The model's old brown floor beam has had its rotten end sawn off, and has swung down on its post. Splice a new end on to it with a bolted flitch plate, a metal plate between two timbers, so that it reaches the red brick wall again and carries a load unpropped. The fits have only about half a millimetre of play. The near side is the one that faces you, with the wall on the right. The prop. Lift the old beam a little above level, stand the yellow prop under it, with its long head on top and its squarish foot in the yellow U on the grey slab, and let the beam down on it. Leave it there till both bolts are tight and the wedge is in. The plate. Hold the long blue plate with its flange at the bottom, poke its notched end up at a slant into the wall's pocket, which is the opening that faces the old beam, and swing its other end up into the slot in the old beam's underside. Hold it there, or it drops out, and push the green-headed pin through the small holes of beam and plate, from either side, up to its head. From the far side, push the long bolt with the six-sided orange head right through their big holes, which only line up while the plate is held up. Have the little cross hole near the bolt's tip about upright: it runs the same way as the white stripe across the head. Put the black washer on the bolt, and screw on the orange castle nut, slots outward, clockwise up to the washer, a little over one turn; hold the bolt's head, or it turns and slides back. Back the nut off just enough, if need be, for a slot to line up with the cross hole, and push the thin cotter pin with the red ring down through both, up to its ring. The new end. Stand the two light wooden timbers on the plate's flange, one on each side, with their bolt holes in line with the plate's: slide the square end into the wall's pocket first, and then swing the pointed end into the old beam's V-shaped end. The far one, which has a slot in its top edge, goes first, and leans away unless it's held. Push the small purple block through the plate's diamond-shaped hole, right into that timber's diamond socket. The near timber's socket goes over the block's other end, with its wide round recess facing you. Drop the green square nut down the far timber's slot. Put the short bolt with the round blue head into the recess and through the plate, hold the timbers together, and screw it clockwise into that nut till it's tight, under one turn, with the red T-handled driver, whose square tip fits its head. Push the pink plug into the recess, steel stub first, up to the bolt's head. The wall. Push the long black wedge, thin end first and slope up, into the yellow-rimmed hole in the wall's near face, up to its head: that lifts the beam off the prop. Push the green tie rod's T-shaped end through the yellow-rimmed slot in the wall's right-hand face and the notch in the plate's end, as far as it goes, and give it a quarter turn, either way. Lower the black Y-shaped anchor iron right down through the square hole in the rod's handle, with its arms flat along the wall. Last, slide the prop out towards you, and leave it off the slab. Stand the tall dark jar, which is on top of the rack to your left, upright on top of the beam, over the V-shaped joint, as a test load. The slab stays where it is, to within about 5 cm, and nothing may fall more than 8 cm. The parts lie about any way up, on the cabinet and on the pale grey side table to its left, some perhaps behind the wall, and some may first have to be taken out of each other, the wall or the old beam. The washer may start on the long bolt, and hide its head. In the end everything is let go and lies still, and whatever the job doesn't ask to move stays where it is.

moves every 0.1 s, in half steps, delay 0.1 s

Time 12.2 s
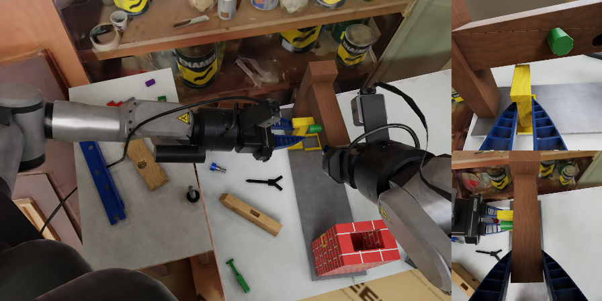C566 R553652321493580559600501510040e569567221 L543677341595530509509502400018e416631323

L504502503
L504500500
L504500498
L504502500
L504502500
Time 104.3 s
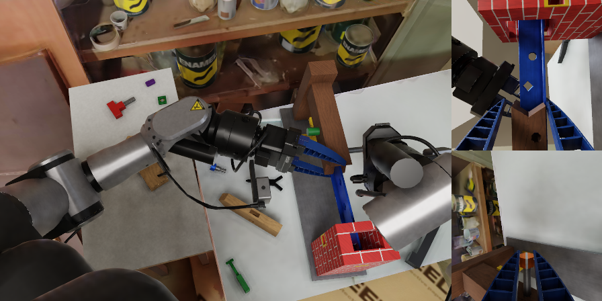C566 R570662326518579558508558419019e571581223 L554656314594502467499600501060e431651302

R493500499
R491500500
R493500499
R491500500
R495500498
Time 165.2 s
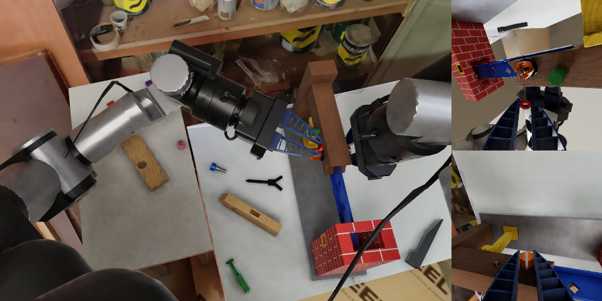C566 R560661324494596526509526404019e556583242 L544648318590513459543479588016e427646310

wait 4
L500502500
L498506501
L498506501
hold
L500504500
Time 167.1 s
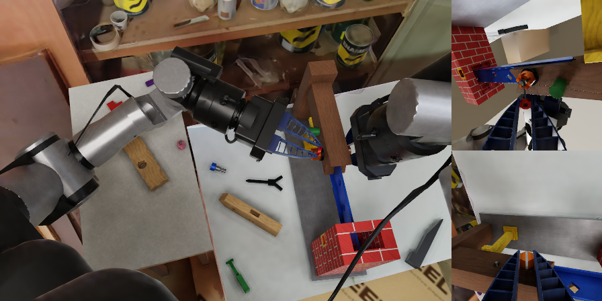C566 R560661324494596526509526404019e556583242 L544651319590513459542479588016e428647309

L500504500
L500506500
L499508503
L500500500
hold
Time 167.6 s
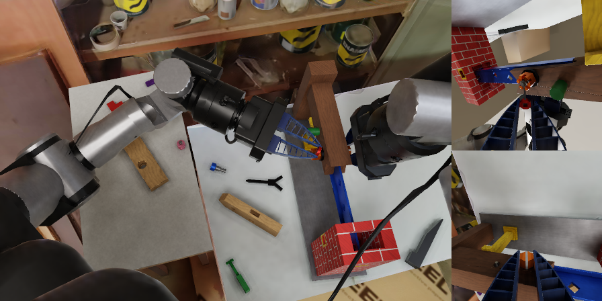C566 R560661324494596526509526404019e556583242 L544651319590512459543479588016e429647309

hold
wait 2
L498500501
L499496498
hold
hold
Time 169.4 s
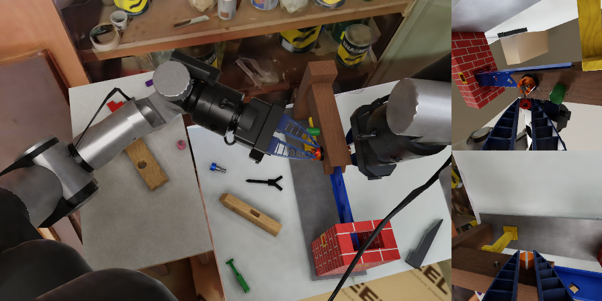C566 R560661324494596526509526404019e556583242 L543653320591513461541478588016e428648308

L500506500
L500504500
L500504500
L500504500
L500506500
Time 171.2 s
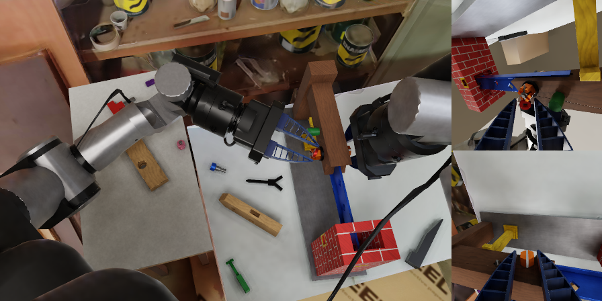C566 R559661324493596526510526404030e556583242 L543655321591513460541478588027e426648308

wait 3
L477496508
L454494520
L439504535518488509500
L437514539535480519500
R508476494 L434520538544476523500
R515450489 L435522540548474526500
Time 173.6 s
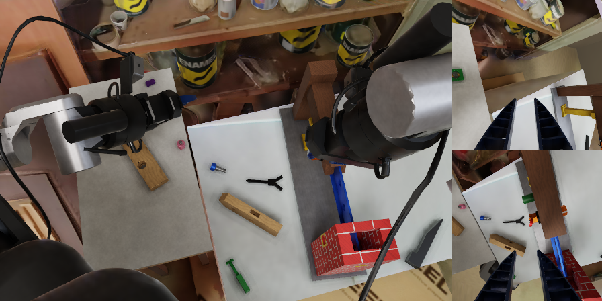C566 R539642310486597519599515495030e562578235 L479673361560556557574434487027e377624296

R463526478506442495500 L433522536540528530500
R462532476509442496500e514538491 L433524536540532530500
R462536476509442496500e512544492 L433524536540534528500
R456550472505442497500 L431524537537536527500
R456560472507442497500 L431524537535540528500
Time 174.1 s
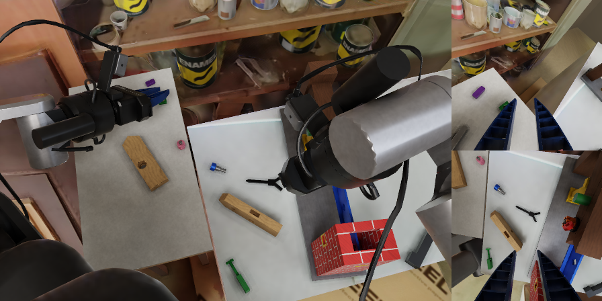C566 R529651304481597517587508549030e564586233 L463678370565549558575466443027e371613295

R457576470507442497500 L432524539533542527500
R459588469507442497500 L432522539530542526500
R465578472505452497500e500560491 L444520531524536522500
R469562477504464500500e498552492 L457514527521530517500
R479530488503482501500 L478508515511516508500
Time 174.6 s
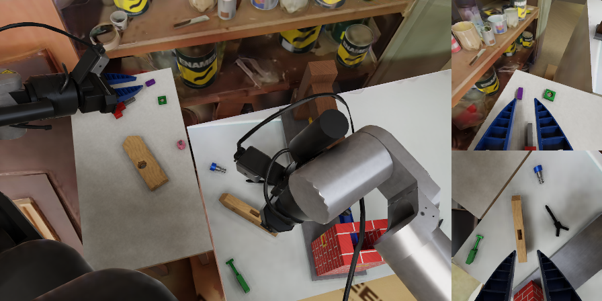C566 R520670297477596514555501584030e565596232 L448682379574550546553499415027e371607299

R493508494 L494502505
L504498498
hold
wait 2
R497522504 L513518505500504500500
R492546506 L526534512
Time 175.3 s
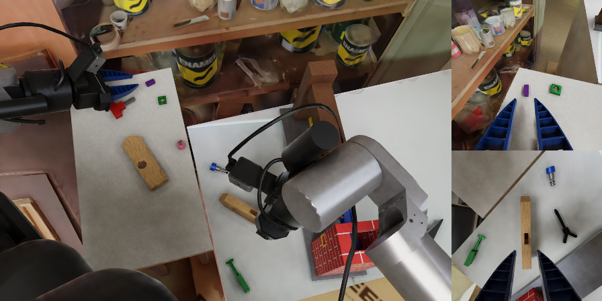C566 R519673297478596514553500585030e565600232 L447684380574551544552500414027e373608301

R489550501 L527530514
R491540500499500503500 L523522511
R495530503 L519516511
R496524500 L518512509
R497514499 L509506505
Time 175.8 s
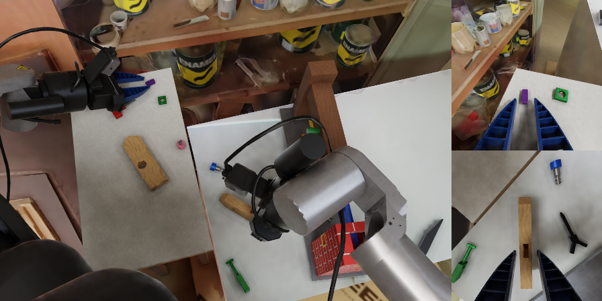C566 R517682298477596514553501585030e563604232 L453690383574550544551500414027e377613305

R500506500
R500502500500500500469 L500502500502500499473
R498502501500500500469 L500502500502500499473
R498502501500500500483 L500500500500502500486
R498502501500500500483 L500500500501502502492
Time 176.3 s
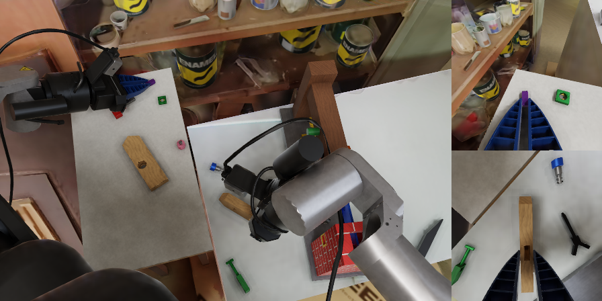C566 R517682298477596514553501585018e563605232 L453690383575550544551500414009e377615305

R500502500500500500483 L500500500501500502492
L502500499500500500492
hold
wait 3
L501476497
L502450495
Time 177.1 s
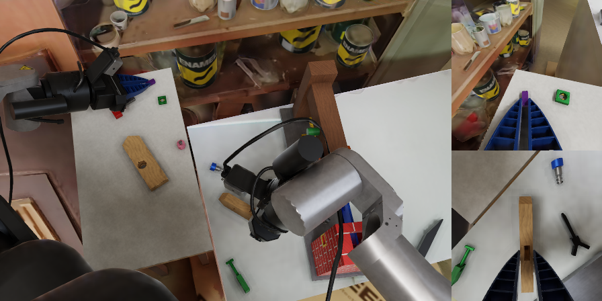C566 R517682298477596514553501585018e563605232 L454688383575550544551499414009e376614304

L514458456496502491492
L528478414490504483492
L536490388486506480492
L540486384487506477492
L549484384484506476492
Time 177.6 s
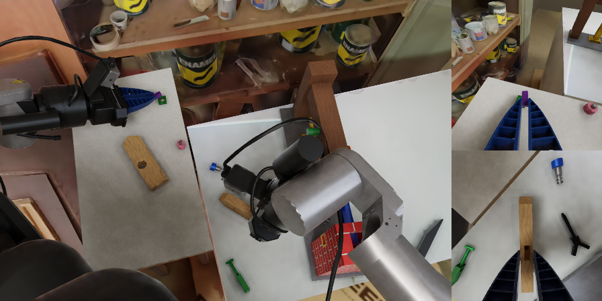C566 R517682298477596514553501585018e563604232 L462681362583541537546485412009e371611296

L557482387484506476492
R500476500 L571476398483508479492
R502450499 L579472405481510483492
R517418508500512500490 L590464413481512483492
R534402511499522498490 L593464416481512483492e515528508
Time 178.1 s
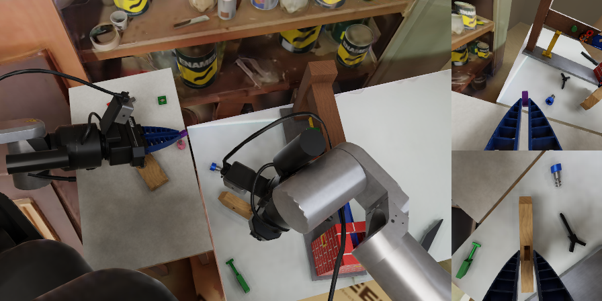C566 R518674297477596513556503583018e564600232 L481674336592530524534463413009e370616290

R547388515501528497490 L596462417482514486492e520528519
R552380515500532496490e508452494 L597460419483514488492
R566384518502544495490e507452492 L597460419482516491492
R574392520503552496490 L597460419481518493492
R584408514501556497490 L599460420481520498492
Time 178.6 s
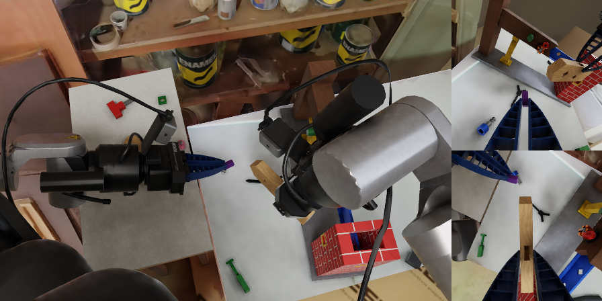C566 R533647300486597518582501557018e567588230 L506665315597524507519445418009e379621300

R583420512504560498490 L599462420481522502492
R580442506504560498490 L609466435483526506492
R579458503504558500490 L616472450485528509492
R577498499504556500490 L616482494491524513492
R573530496505556502490 L610492521494522516492
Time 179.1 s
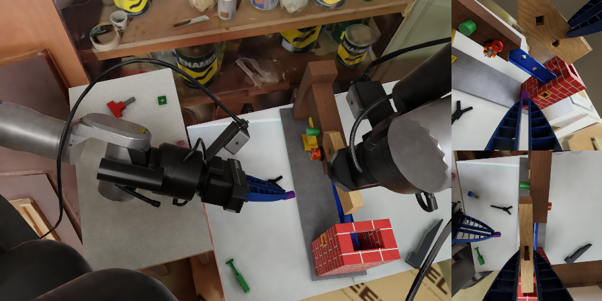C566 R553634302499597526600500506018e569580226 L533659301594530482508432427009e403618323

R540530492501532502490 L569494525500512509492
R527528492501518502490 L549494519501508506492
R527534496503524501490 L546504514495508509492
R522528494500516500490 L533496513502506504492
R505510496 L511498504
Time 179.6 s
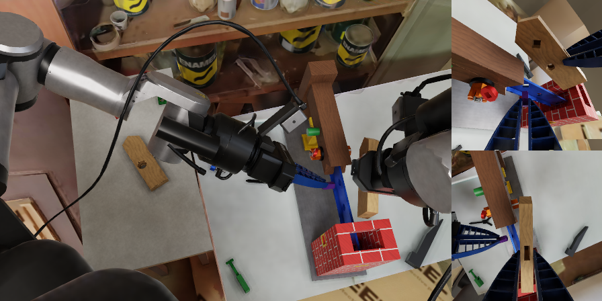C566 R562643301504596527598501481018e572583221 L548658306589537474507431428009e424605335

hold
hold
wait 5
R500518500
R500536500
R498548496
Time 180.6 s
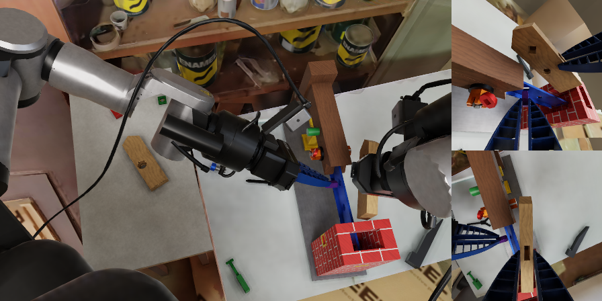C566 R562646301504596528598501482018e572585220 L548658306589537473507431428009e426604335

R496550497
R493538486500492500490
R492528473500486500490
R496514464500484500490
R495506462500484500490
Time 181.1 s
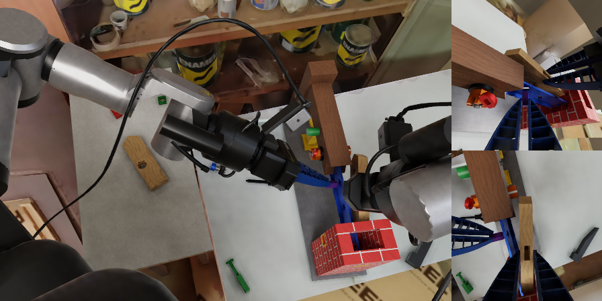C566 R561654297502596528600501490018e574589217 L548658306589537473507431428009e426604335

R498500477500490500490
R498500492
hold
hold
R498500501500496500490
R496500500500492500490
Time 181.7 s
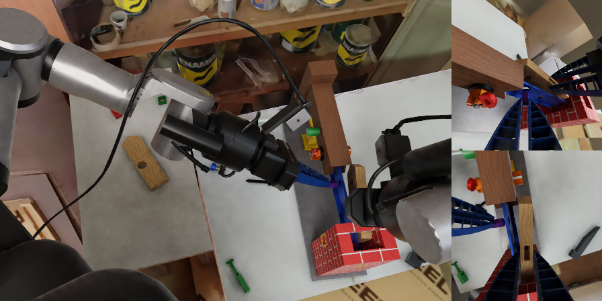C566 R560654294500596528600501496018e576589213 L548658306589537473507431428009e426604335

R494502501500490500490
R494502501499490498490
R494502501499490498490
R494500501500488500490
R495500503500490500490
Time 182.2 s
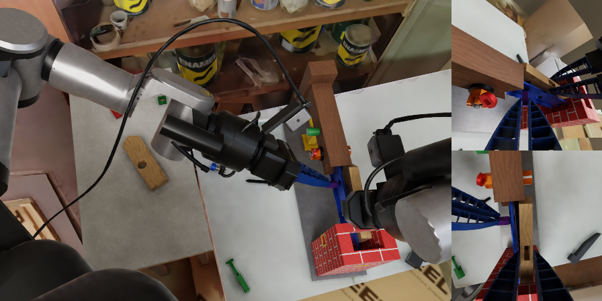C566 R559654294498596528600500506018e575589213 L548658306589537473507431428009e426604335

R496502506500494500490
R495502504
R497502504
hold
hold
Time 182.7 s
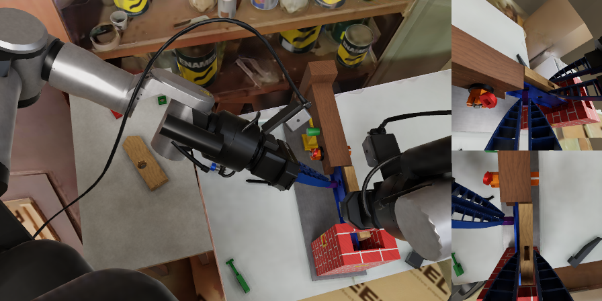C566 R558655295497596528600500509018e575590214 L548658306589537473507431428009e426604335

hold
hold
hold
hold
R498500501500496500490
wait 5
L500496500498502501492
L503494501499502503492
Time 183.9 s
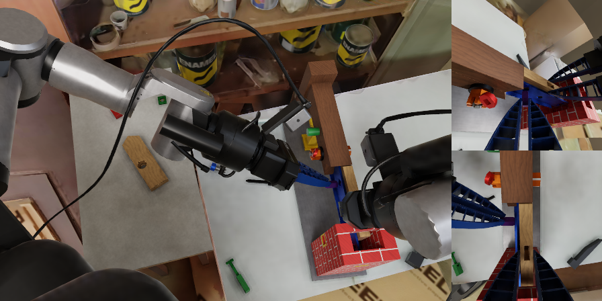C566 R558655295497596528599500511018e575590214 L548658306589537472506430428009e426604335

L503496505
L503498505
L503502505
L504500503
hold
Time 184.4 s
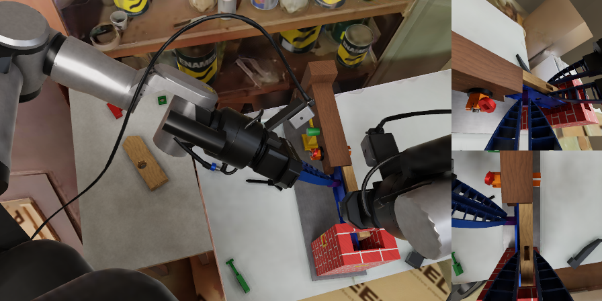C566 R558655295497596528599500511018e575590214 L548657307588538472507431428009e428602336

L504500500
L507502501
L510500502
L510500502
L507500501
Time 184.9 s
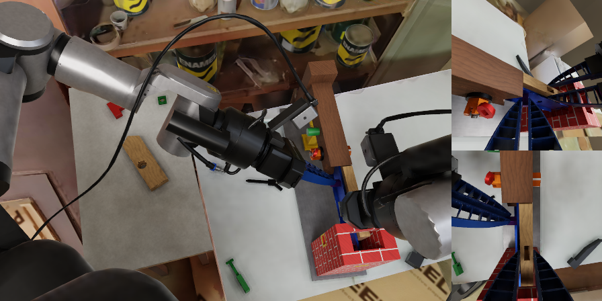C566 R558655295497596528599500511018e575590214 L550658307588538473507431428009e429602336

L504500500
L506500499
L509500500
L509500500
L507500501
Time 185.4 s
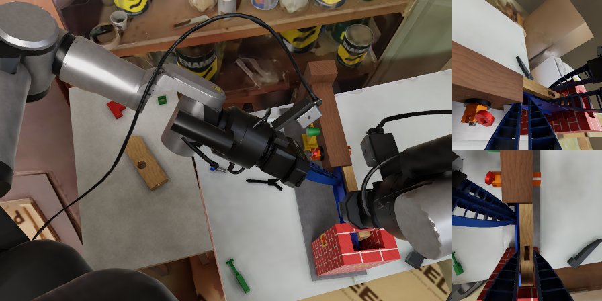C566 R558655295497596528599500511018e575590214 L552658307588538473507431428009e431602336

hold
L500500500
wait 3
L500500500500500500514
L500500500500500500509
L500500500500500500506
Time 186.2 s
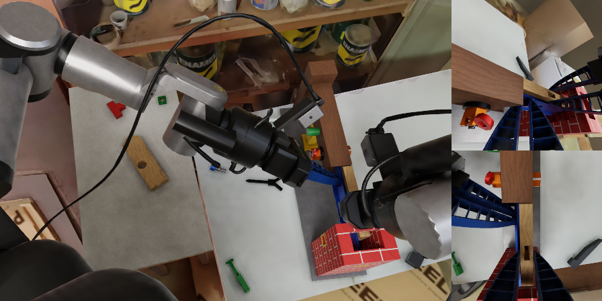C566 R558655295497596528599500511018e575590214 L552658307588538472507431428018e431601336

hold
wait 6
L477492507
L454482515
L442518514495482503500
L461530505495480503500
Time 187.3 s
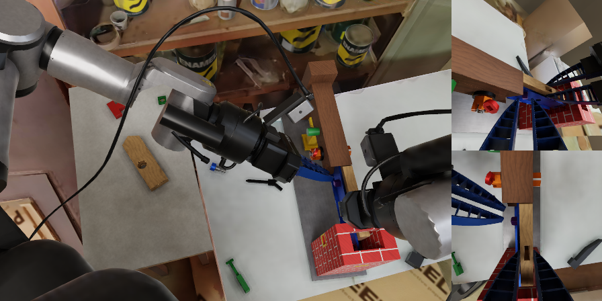C566 R558655295497596528599500511018e575590214 L546656309590537477510431428018e423604333

L451552499489472505500
L440562508488456508500
L419584507481444516500
R500498500 L421566515479444521500
L425548520479448525500
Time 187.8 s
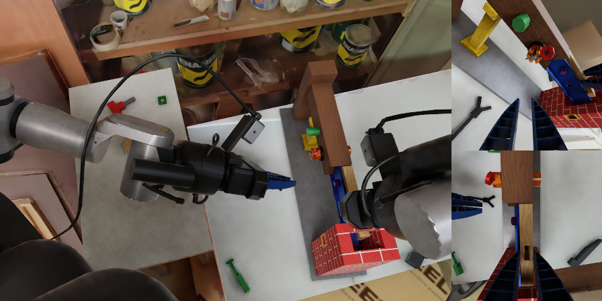C566 R558655295497596528599500511018e575590214 L529673312588547507544427448018e406626322

L431530526479454530510
L430520529476458533510
R495498498500500504506 L425508533477462535538
R489498496499500512500 L422500537477464535534
R488498497499500516514 L412494539472464535520
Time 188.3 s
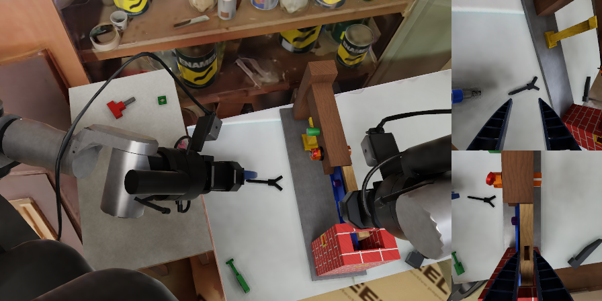C566 R558654295495596528599503511018e575590214 L508679319561576524579440489056e401627319

R483498497499500516509 L404492541470466534500
R485500496499500516516 L393490544467468533500
R485500496497500517511 L384492544464468530500
R485500496497500517519 L375494544460468528500
R485502496496500515514 L375496539459468526500
